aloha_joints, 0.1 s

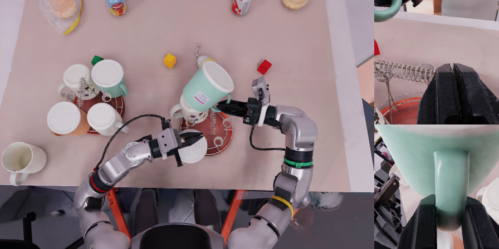R joints -66 -56 12 29 60 69 67, 352 -115 232, 29 94 -18, 71 -33 -63, 15. L joints -43 38 -23 -27 -55 38 -20, 278 -56 201, 28 -95 -10, -96 -29 0, 2. Camera 137 -5 853, 26 -3 -97, -2 -100 2
[-0.757, 0.665, -0.402, -0.476, -0.966, 0.662, -0.348, 0.03, -1.145, -0.978, 0.202, 0.504, 1.048, 1.198, 1.161, 0.17]

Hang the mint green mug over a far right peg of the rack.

[-1.062, 0.581, -0.468, -0.287, -1.054, 0.915, -0.241, 0.03, -1.279, -1.018, 0.344, 0.674, 0.853, 1.051, 1.279, 0.00]
